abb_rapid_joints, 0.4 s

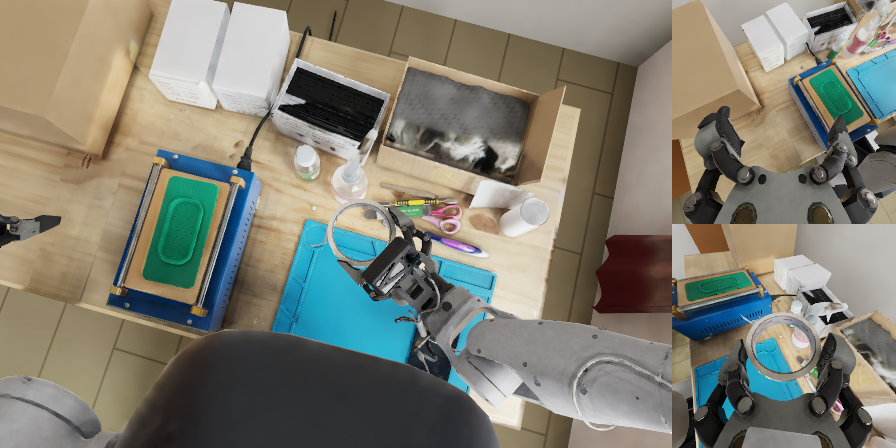R joints 37 -57 -70 -134 4 24 -40, 328 -4 182, 46 84 -28, 88 -46 8, 99. L joints 121 -64 -163 -130 -3 -41 -82, 253 443 261, 74 -32 -60, -41 -91 -2, 121. Camera 204 3 913, 17 5 -98, 28 -96 0
T_ROB_R: MoveAbsJ [36.9,-56.7,-69.9,-134.0,3.7,24.1,-39.6], vmax, fine, tool0;
T_ROB_R: g_MoveTo 99.0;
T_ROB_L: MoveAbsJ [121.2,-63.7,-163.4,-129.5,-3.2,-41.4,-81.9], vmax, fine, tool0;
T_ROB_L: g_MoveTo 120.6;

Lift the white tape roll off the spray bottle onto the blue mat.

T_ROB_R: MoveAbsJ [25.8,-57.1,-72.4,-132.5,-1.8,30.9,-44.1], vmax, fine, tool0;
T_ROB_R: g_MoveTo 79.5;
